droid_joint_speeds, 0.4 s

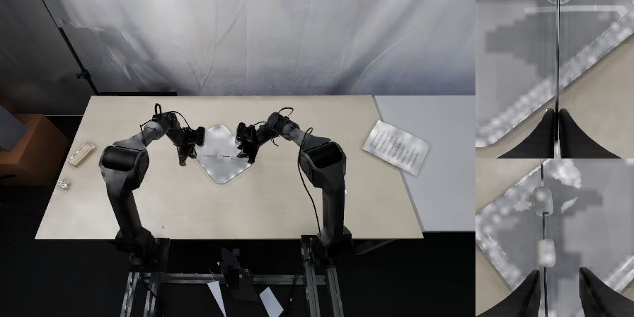R joints 22 122 -82 46 51 -94, 368 -21 83, 1 57 -82, 100 -4 -1, 30. L joints -10 114 -75 -21 55 92, 360 168 67, 0 -26 -97, -100 3 0, 2. Camera -162 -14 930, 51 1 -86, 1 -100 0

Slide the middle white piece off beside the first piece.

[0.10, 0.02, 0.07, 0.07, -0.12, -0.01, 0.68, 0.00, 0.00, 0.00, 0.00, 0.00, 0.00, 1.00]
